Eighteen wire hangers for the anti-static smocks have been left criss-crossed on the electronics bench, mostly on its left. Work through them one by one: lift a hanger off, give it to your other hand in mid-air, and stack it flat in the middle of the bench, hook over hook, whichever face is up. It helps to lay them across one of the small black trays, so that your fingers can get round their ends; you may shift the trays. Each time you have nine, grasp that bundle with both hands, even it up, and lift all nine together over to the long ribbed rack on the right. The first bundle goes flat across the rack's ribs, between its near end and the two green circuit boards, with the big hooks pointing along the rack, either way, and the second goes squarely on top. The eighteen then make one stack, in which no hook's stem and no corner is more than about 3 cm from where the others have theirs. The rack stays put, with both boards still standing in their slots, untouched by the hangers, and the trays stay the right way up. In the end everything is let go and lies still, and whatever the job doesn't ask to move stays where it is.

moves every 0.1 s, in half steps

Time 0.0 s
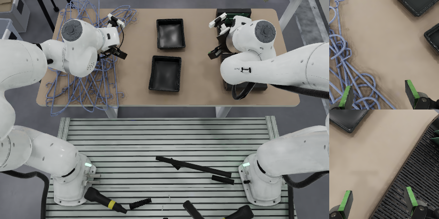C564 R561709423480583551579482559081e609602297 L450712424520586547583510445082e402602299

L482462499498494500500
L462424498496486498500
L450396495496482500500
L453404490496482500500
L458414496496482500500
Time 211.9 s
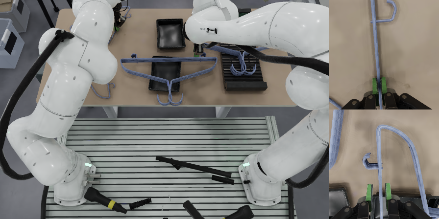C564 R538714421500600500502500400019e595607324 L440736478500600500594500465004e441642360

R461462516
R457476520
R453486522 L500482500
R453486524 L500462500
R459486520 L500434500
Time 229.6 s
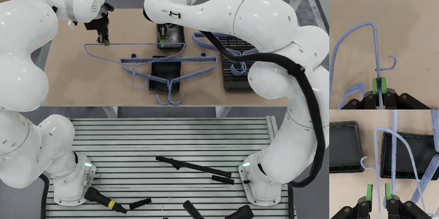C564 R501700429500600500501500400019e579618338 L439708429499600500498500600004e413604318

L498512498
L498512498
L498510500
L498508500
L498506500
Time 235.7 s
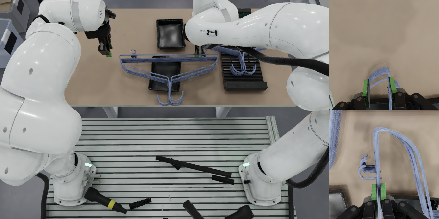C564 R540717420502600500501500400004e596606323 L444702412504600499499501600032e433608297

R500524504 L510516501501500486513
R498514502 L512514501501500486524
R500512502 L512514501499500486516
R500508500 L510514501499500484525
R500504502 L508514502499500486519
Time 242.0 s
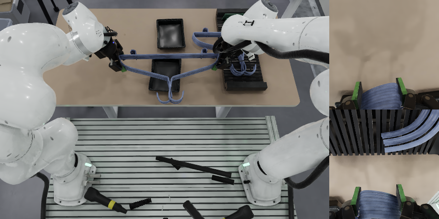C564 R558724413463593500501500400057e607603313 L458724411537593500499500600057e420604310

R500470502 L502470502
R500488502 L502488502
hold
R500498504
R500496506 L502498504
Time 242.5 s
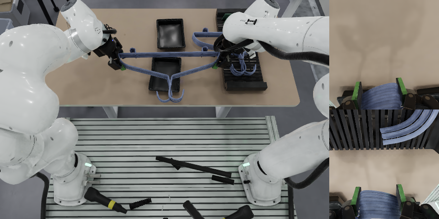C564 R558721413463593499502500400057e608603311 L458721411537593500499500600057e421604307

R500498504 L502498504
hold
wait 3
R510484505 L510484505
R521468511 L523468511
R545468518 L547468520
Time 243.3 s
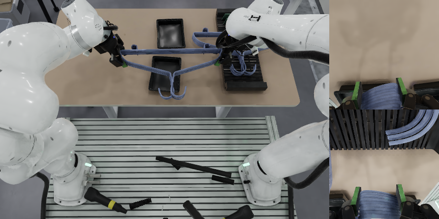C564 R561717415463593500502500400057e609603311 L461717414538592501498500600057e420604308

R559480521 L559482523
R555494521 L555496523
R551496525 L553500527
R555498527 L558500529
R559500525 L560500529
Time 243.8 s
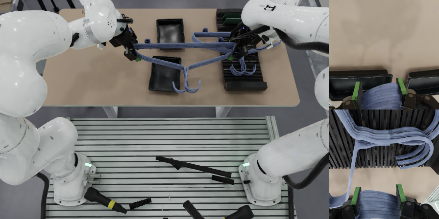C564 R577716421463593500501500400057e610603313 L476716420538593501499500600057e413605320

R557500525 L558500529
R555500525500502500490 L556502529
R557500525 L557500527
R557498523 L558500529
R559500527 L558498531500500502490
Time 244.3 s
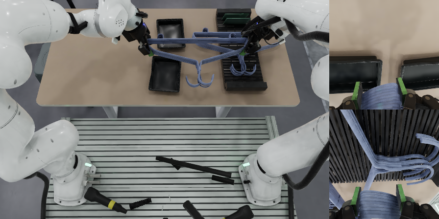C564 R591716427462593500500500400057e611604318 L491716427538592500499500600057e402610337

R559500525 L560500529
R557500525 L556500529e518528547
R555500527 L556498529e526526541
R557500525 L557498527
R557500525 L558500529
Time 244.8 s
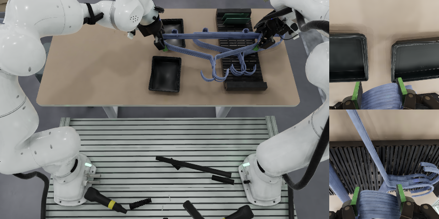C564 R607716434463593500500500400057e611606326 L506716434538592500499500600057e407618350

R557498527 L556500533
R555498523 L556498529500502502490
R557498523500500500490 L558498529
R557500525 L558498531
R557500525 L556498529
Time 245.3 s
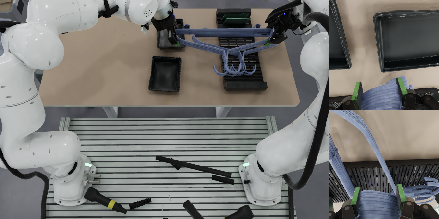C564 R621716441463593500499500400056e612610334 L521716441538593500500500600057e414627360

R559500525 L560498529
R559498527500500500490 L558496531
R555498525 L556498529
R549500522 L549500526
R539500518 L539498524
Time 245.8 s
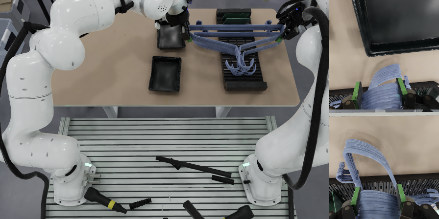C564 R635716447463593500499500400056e614614342 L535717447538593499500501600057e424638366

R535500516 L535498520
R524500509 L525498513
R518500507 L519498511e528516499
R516500507 L517498511
R518502505 L521500511
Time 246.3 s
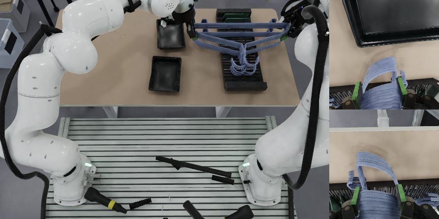C564 R641717450463593500499500400056e616617347 L541717450537593499500501600057e431644367

R516502505 L516500509
R510502503 L510500509
R508504504 L508502506
R508510502 L508506506
R506510502 L506506506
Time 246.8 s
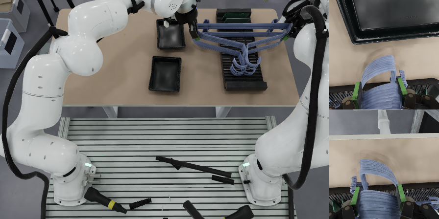C564 R644719451463593500499500400056e617619349 L543719451537593499500501600057e434648368

R504504500 L504500504
L502496502
L500494502
L500494502
L500494502
L500496502
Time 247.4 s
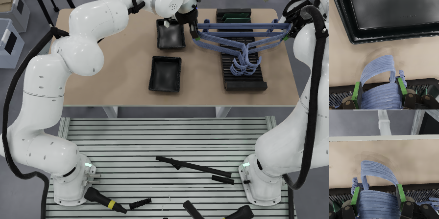C564 R644719451463593500499500400056e617619349 L544719452537593499500500600057e434649368

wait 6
R500510504 L500510504
R500520508 L502518508
R501522512 L502520508
R503516512 L504514508
R502508508 L504506502
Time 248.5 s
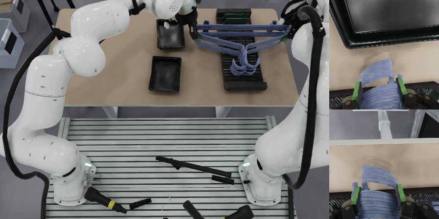C564 R644722452463593500500499400056e616620351 L544722453537593500500500600057e435650369

R502508504 L502506500
R500508502 L502506496
R500506500 L502506494
L502502494
hold
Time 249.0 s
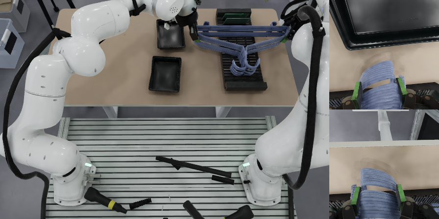C564 R644723451463593500500499400056e617621351 L544723452537593500500500600057e435650369

R498500502500502500514 L500500498500502500514
R500502502500502500507 L500502498500502500506
R500502502500502500510 L502502498500502500509
R502502504502500500505 L500504496
R506502504502500500507 L498504496498502500508
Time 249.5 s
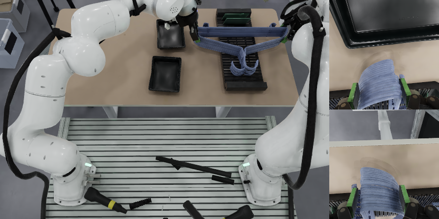C564 R644723451463593500499499400066e617620351 L544723452537593500500500600066e435650369

R502502502500500500505 L498502500500502500505
R506488502500500500505 L494488498
R512474501 L488472499
R524448499 L476448499
R528434497 L470434498
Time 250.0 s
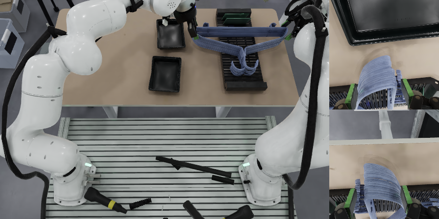C564 R647716452463593501499500400070e618620350 L541716453537593500501499600071e432646368

R534416496498500500505 L466420496498500500506
R536410496498500500505 L462412496498500500506
R540404498498500500510 L458406498498500500510
R540406498500500500506 L460408498500500500505
R524446499498500498505 L478448497500500500505
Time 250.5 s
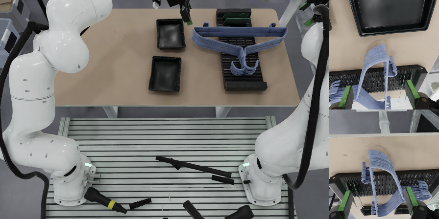C564 R656693451462593501499500400082e621619348 L532693453537593500500500600082e427637364

R508486500 L494486496
R496512502 L506510498
R500504502 L504504502
R504496498
hold
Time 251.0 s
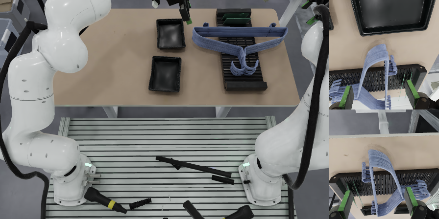C564 R657693451463593500498499400081e622619348 L532693452538593500500500600082e427636364

hold
hold
hold
hold
hold
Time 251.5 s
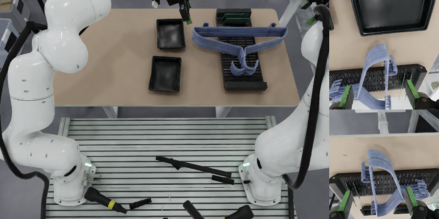C564 R656693451463593500499499400081e622619349 L532693452538593500500500600082e427636364

hold
hold
hold
hold
hold
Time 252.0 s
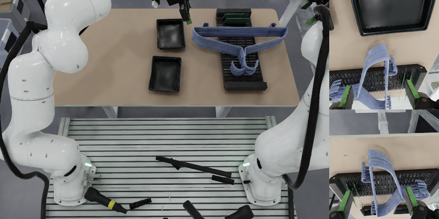C564 R657693451463593500499499400081e622619349 L532693452538593500500500600082e427636364

hold
hold
hold
hold
hold
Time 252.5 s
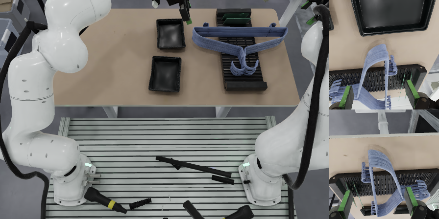C564 R657693451463593500499499400081e622619349 L532693452538593500500500600082e427636363

done
